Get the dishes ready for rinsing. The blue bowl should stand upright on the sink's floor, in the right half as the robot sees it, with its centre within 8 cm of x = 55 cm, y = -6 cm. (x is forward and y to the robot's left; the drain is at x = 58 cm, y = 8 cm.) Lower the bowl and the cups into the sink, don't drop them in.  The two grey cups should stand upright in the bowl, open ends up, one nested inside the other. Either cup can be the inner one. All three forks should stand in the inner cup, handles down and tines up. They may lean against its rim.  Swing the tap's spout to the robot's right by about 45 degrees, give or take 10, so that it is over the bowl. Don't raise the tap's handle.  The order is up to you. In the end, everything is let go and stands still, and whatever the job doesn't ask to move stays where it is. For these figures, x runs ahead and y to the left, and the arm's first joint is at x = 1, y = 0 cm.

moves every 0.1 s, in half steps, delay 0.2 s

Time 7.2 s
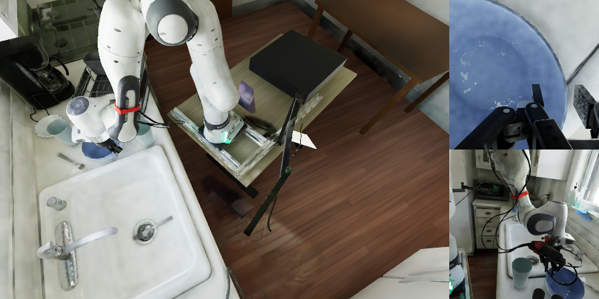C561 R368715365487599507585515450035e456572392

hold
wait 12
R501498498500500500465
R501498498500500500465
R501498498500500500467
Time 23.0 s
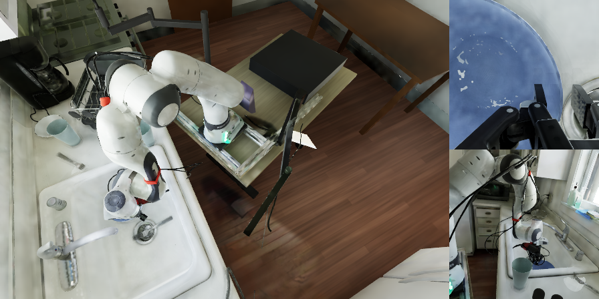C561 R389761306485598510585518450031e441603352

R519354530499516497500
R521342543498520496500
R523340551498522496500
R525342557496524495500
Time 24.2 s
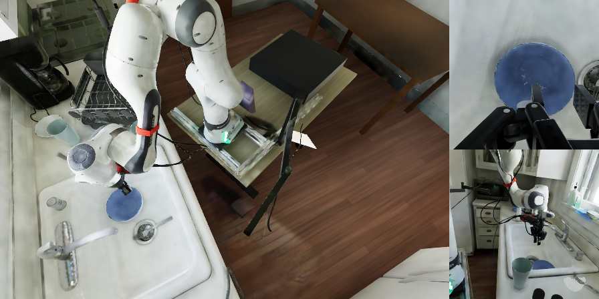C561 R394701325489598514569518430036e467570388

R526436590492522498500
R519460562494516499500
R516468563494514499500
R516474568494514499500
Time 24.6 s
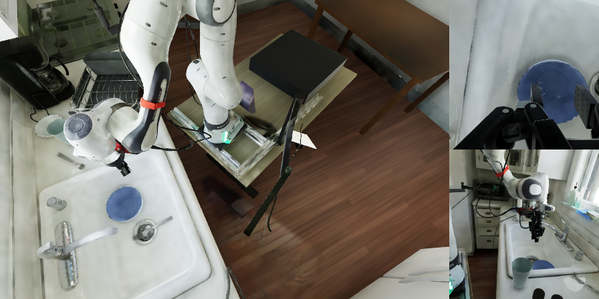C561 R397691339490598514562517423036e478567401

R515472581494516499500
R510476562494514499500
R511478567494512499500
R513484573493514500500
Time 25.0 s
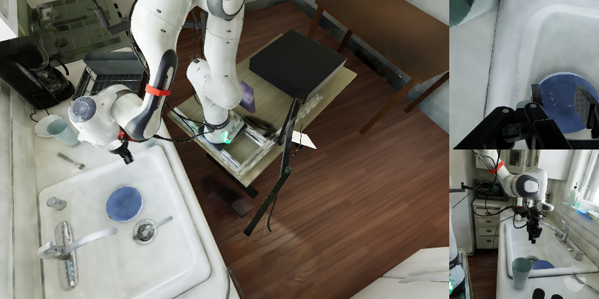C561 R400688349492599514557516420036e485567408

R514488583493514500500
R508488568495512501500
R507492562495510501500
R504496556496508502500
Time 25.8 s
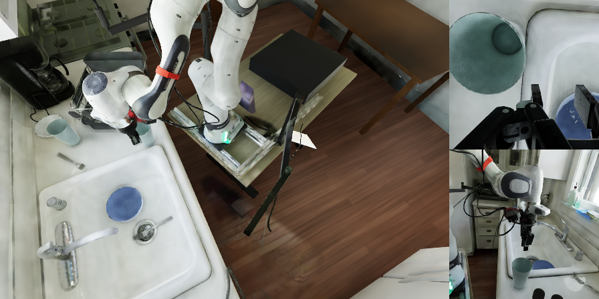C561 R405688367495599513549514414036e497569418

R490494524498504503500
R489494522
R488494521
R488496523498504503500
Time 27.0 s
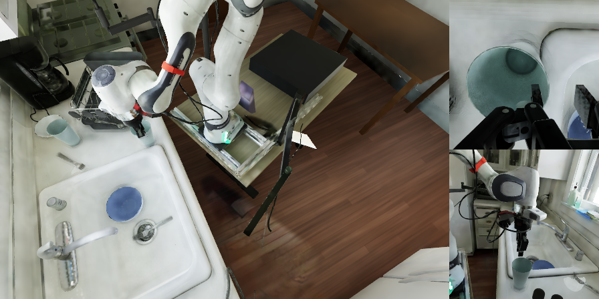C561 R407690374496599513546513412036e502571422

R484494500
R488496497
R492498498
R495500497
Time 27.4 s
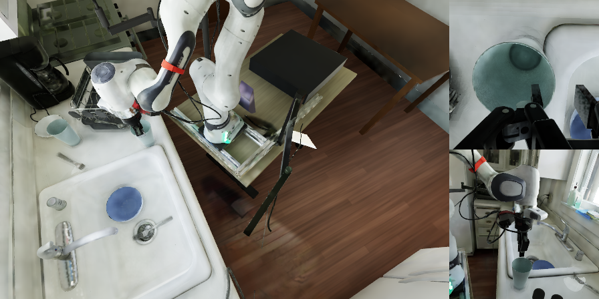C561 R406689375494599511546513412036e502571422

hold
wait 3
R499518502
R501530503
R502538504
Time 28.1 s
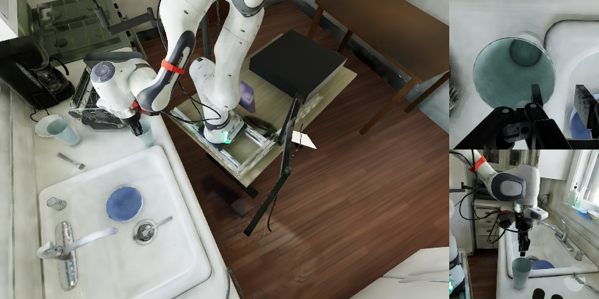C561 R405689375494599511546513412036e502571422

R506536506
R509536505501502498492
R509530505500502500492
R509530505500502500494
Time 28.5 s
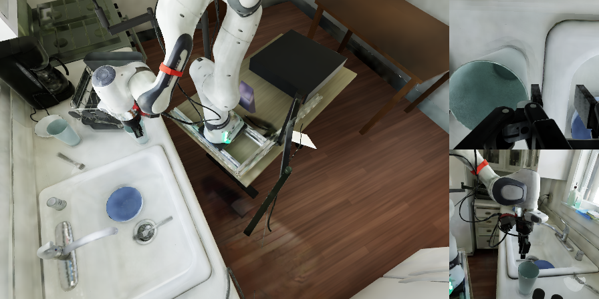C561 R404693375494599512546513412034e499570420

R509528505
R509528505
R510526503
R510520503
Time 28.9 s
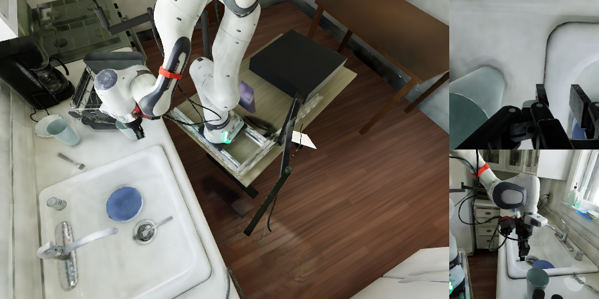C561 R404696376494599512547513412028e497569418

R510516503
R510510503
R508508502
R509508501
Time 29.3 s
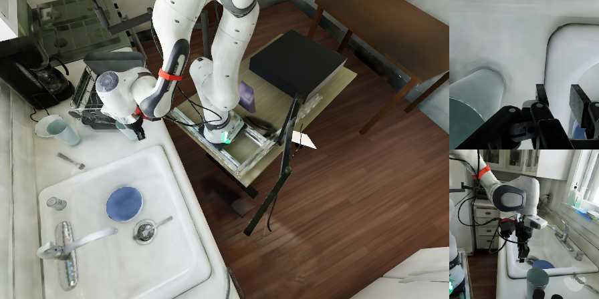C561 R404697376495599512547513413028e496569417

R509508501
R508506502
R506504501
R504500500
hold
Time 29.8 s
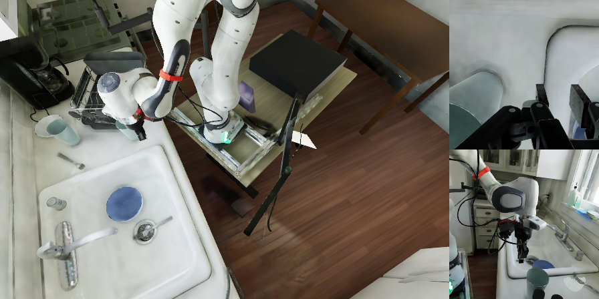C561 R405699376495599512546513412028e496569417

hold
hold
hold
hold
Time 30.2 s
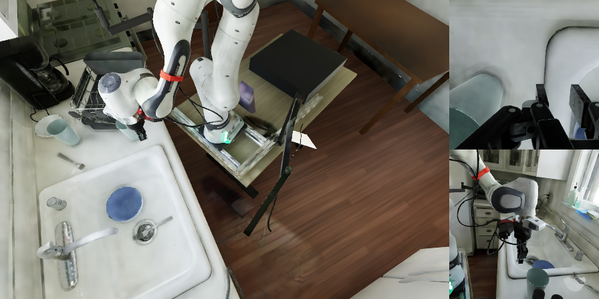C561 R405699376494599512545513412028e496569417

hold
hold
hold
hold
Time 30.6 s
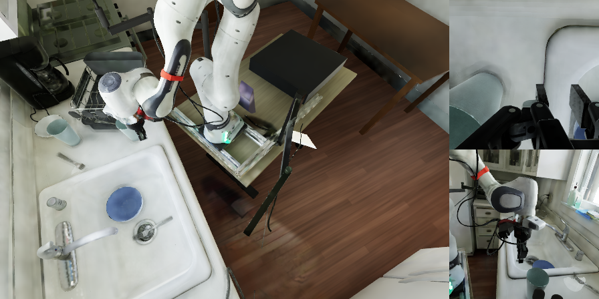C561 R405698376494599511545513412028e497569418

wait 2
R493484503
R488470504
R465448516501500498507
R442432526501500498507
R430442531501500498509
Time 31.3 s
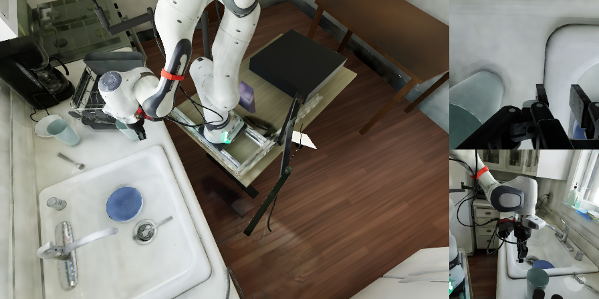C561 R405696376493599511545513412029e497569418

R432462532
R444482527503498495500
R454496522504496493500
R459502518505496491500
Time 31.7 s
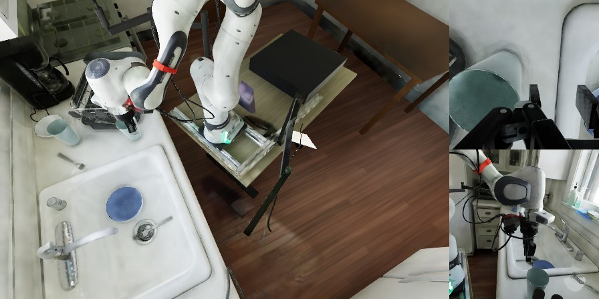C561 R396689380491599510543513411039e497569419

R466504515504496493500
R467504513504496493500
R470502512504496493500
R468502511503496495500
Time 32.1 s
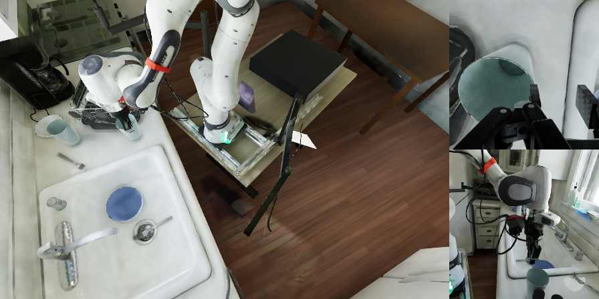C561 R392689382492599510544513411039e494568418

R468502511503496495500
R473502510503496495500
R478502506503496495500
R484502504
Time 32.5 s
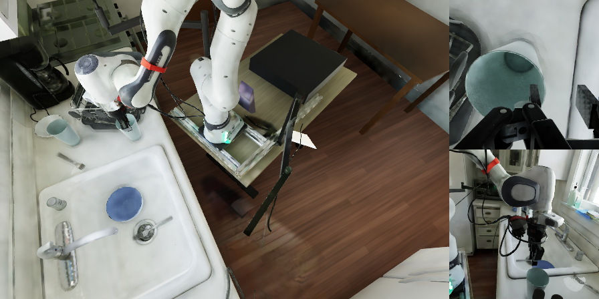C561 R390689383493599511544513411039e492568416

R486502503
R486502503
R486502503
R489502503
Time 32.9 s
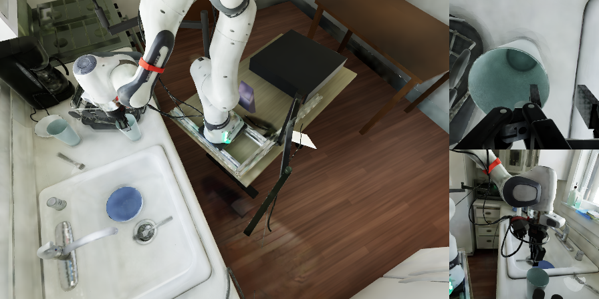C561 R389689383493599511544513411039e491568416

R495502501
hold
hold
R504500498
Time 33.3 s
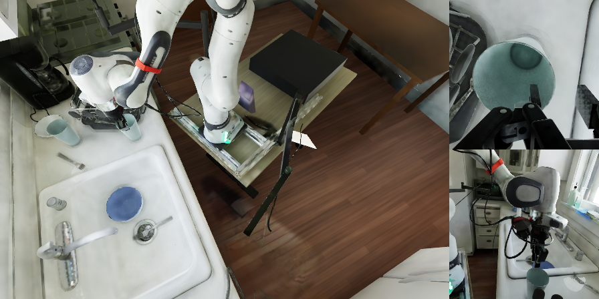C561 R387689384494599513546514412039e489568415

R505498496
R505498496
R504498498
R504498498
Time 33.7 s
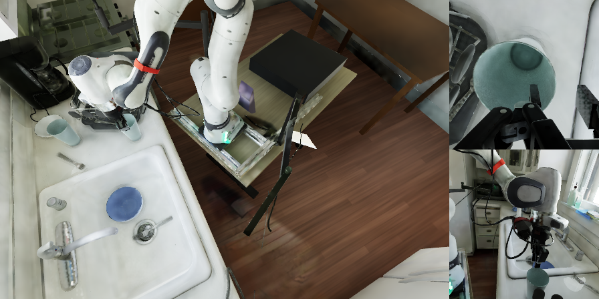C561 R387689384495599512546513412039e488567414

hold
hold
hold
hold
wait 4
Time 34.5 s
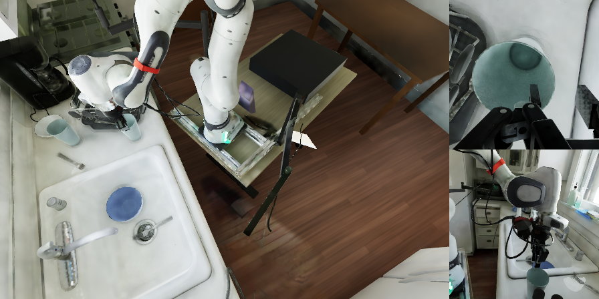C561 R387689383495599512545513412039e489567414

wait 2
R502518501500500500495
R499528502499500502495
R496536502
R492534502
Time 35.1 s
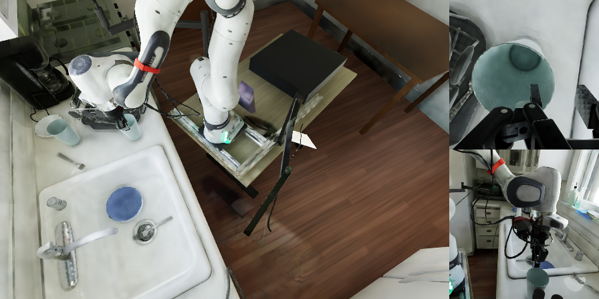C561 R388690384495599512546513412033e489567414

R486536503501502503494
R483534506501502503494
R480532507
R479532508
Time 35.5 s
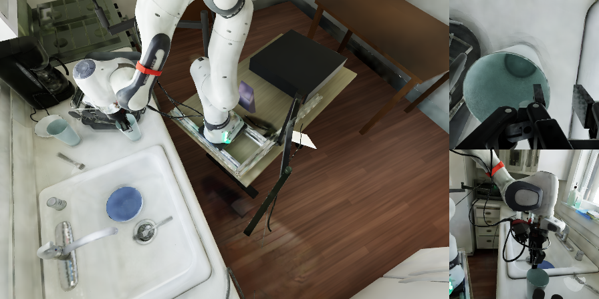C561 R389693383496599512546513412027e487567414

R480532509
R482530508
R482524508
R483518506
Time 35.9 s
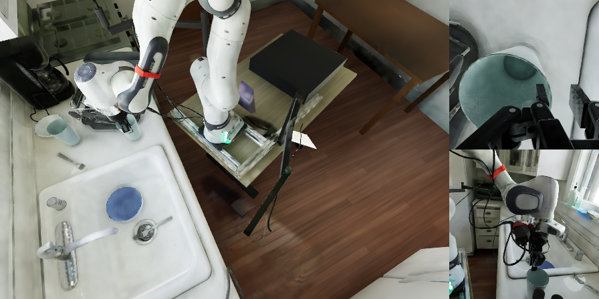C561 R389696384496599512546512412027e485567412

R483514506
R483512506
R484510507499502506500
R484510507
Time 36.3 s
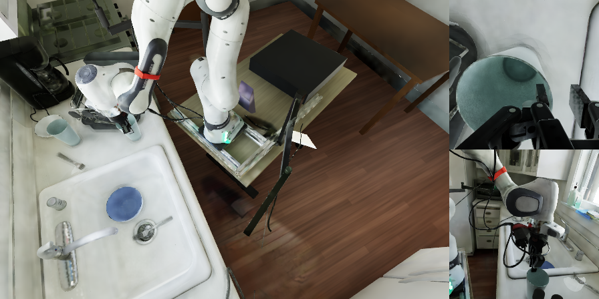C561 R389697384496599512546512412027e484567412

R486510508
R491508507
R494504506
R496502502
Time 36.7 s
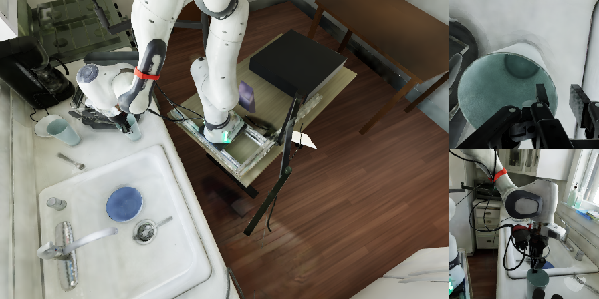C561 R387698384495599511545512412027e483567411

hold
hold
hold
hold
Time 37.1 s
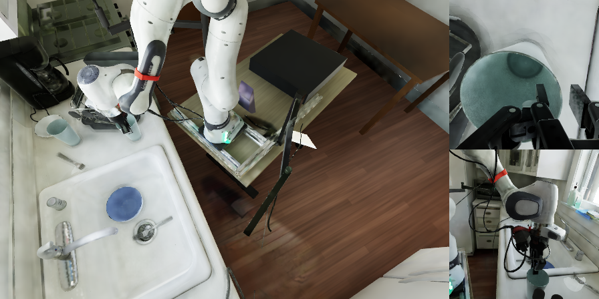C561 R387699385494599512545513412027e482567411

R501498498500500500473
R501498498500500500473
R501498498500500500475
R501498498500500500484
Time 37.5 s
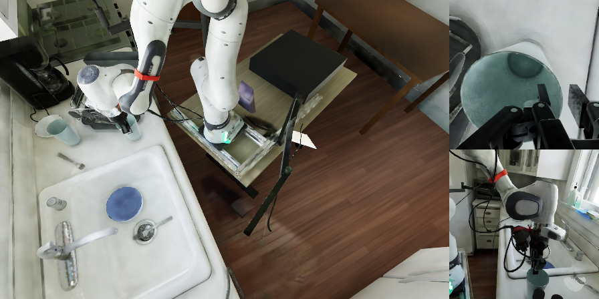C561 R387699385494599512545513412016e482567411

R501498498500500500494
hold
hold
hold
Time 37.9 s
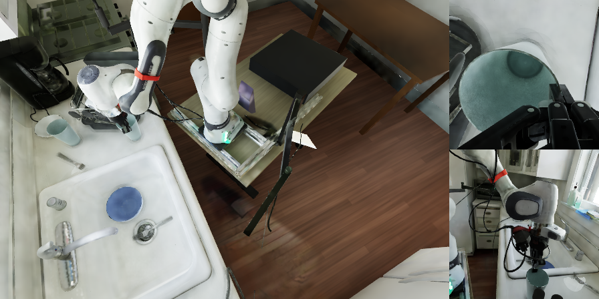C561 R387699385494599512545513412004e483567411

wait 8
R501476494500498500497
R500454488501496498497
R498424460501492498497
R496402432503488499497
R496418409501486498497
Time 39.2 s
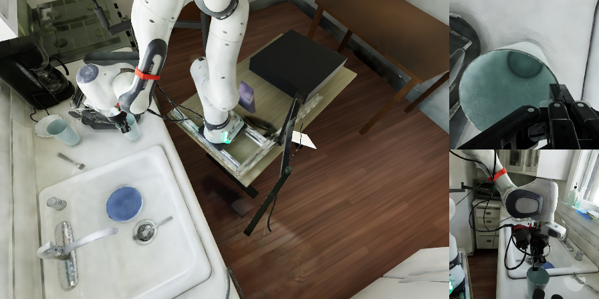C561 R386695383493599512546514412004e485567412

R496446397499488497497
R497474396499492495497
R497494426500496493497
R494504424502496492497
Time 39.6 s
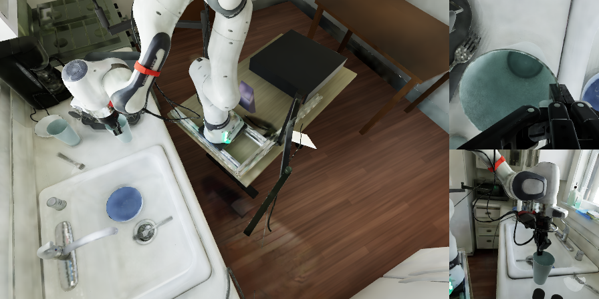C561 R386683369489599511552515416004e488567413

R490508419502496492497
R489510405502494492497
R490510422502496492497
R491510418503496490497
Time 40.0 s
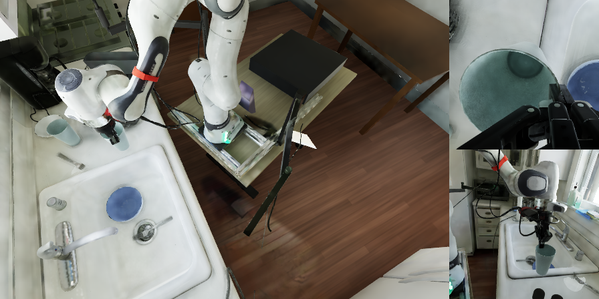C561 R385683359488599511555516418004e484567410

R488510414503496490497
R488508402501496491497
R490510419501498491497
R491514418502496492497
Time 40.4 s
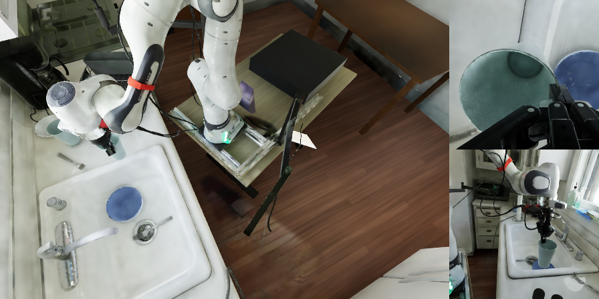C561 R384682347488599511558516420004e479567404

R490514415502496492497
R488514402502494492497
R493514419502496492497
R491526418503496490497
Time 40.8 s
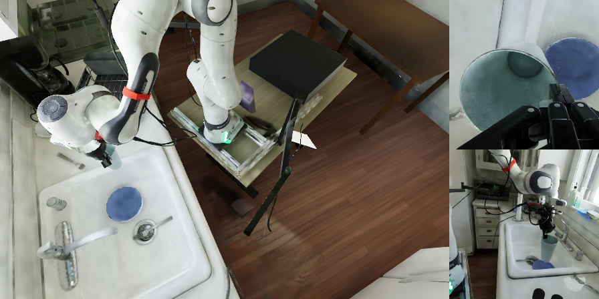C561 R383682337487599511560517422004e475567399

R492538416503496490497
R490548408503494490497
R491544425502496489497
R492560432501494491497
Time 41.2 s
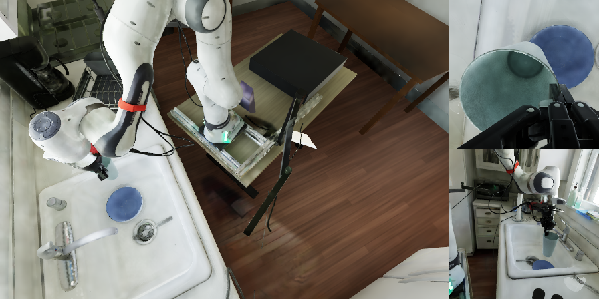C561 R382684325487598512564518425004e470569392

R492576439501494491497
R490590438501492494497
R491578448499494495497
R491588457500494496497
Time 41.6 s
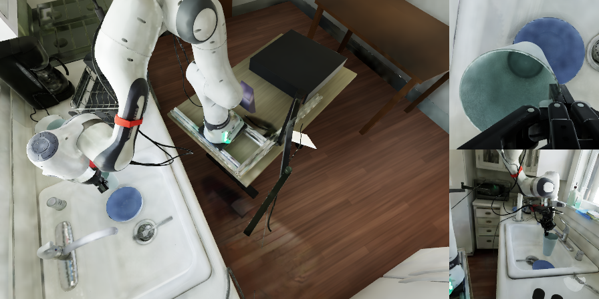C561 R382691317488598513567518428004e464571385

R488594465499494497497
R488604470499492497497
R488588477499494497497
R489586479501494498497
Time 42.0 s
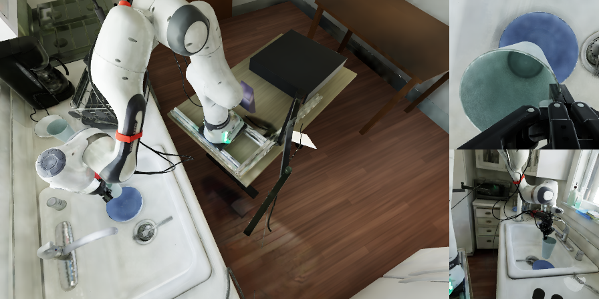C561 R382702312489599512569517430004e459575379

R488578481501494498497
R488574481500494500497
R489568484500494500497
R490562485
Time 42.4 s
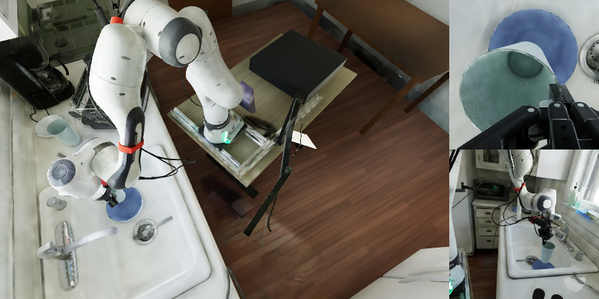C561 R382712311489599512571516432004e455578374

R491554488
R490542489
R490538489500498500497
R492536490
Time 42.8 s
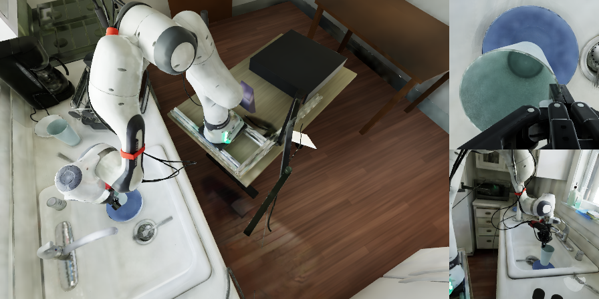C561 R382718310488599512572517433004e452580371

R492536490500496500497
R492540490
R491538492
R492534493
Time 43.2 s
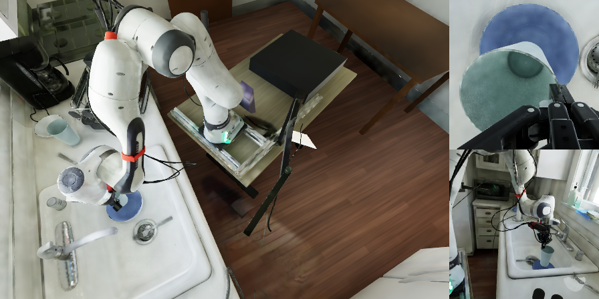C561 R382720309488599512573517434004e451581370

R491528495
R491524495
R491520495
R491520495
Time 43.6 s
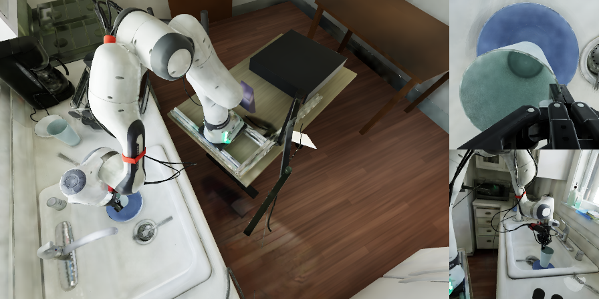C561 R382722309488599512573517434004e450582369

R491520495
R493520496
R494516499
R496508500
R495502501
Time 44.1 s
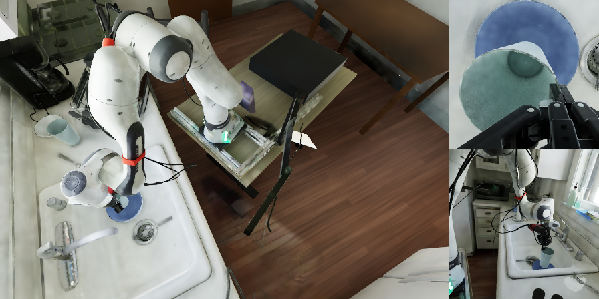C561 R381724308488599512574516434004e449583368

R496496502
R498494503
R500496504
R501496505
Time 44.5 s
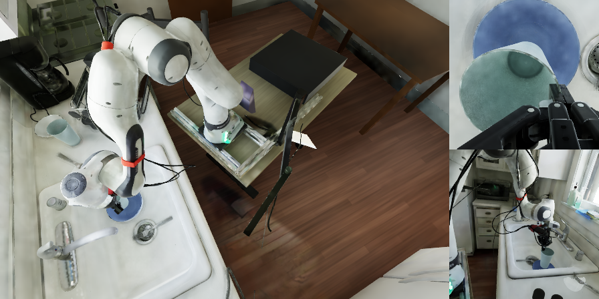C561 R381725308488599511574517434004e449584367

R502496504
R502496504
R503496502
R503496502
R503496502
R503496502
R502496504
R502498504
R504498505
R504500505
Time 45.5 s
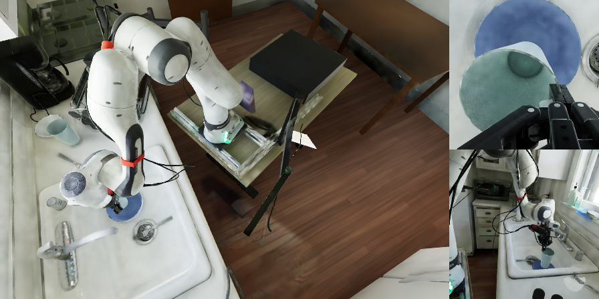C561 R380724308488599511573517434004e449584367

R504500505
R504500505
hold
hold
hold
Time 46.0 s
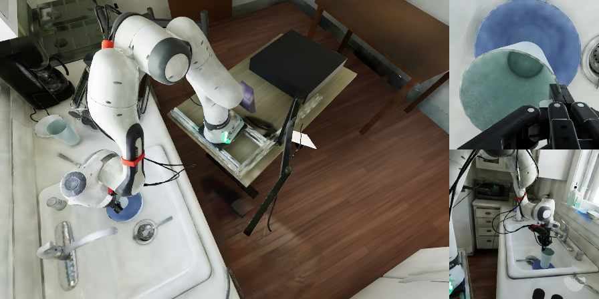C561 R381724309488599512573517434004e449584368

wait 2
R499522502
R498542503
R496564502
R494578499
R491576495
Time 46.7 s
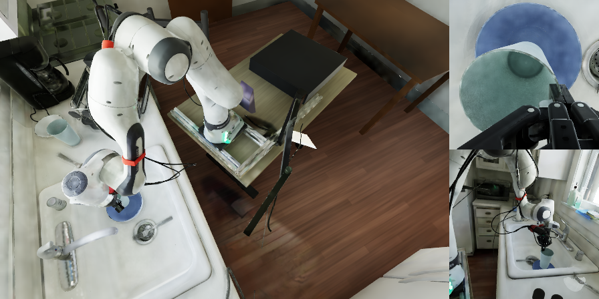C561 R382726310489599512574517435004e448585367

R488570493
R487560490
R486550489
R485542486
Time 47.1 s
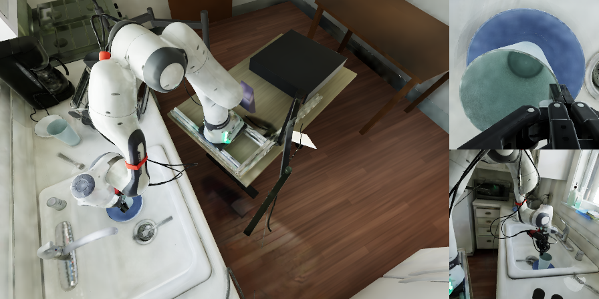C561 R382735311489599512575516436004e445588364

R483538485
R481536484
R481536484
R481536484
